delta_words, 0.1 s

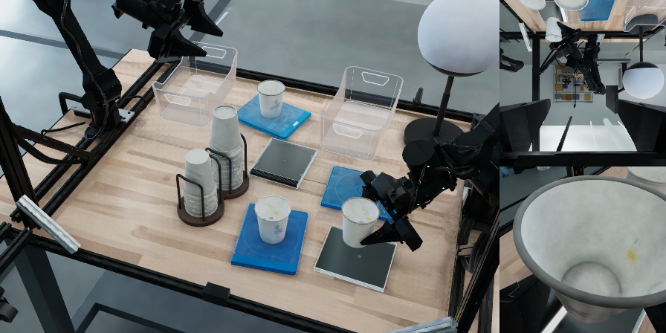R 215 842 764, -81 53 -26, -30 1 95, 61. L -82 559 1007, 88 34 -33, 35 -1 94, 79. Camera 917, 0 66 75, 100 0 0

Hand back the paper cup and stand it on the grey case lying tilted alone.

R right 4 down 15 near 4 ccw 1 close 2 L right 0 open 1
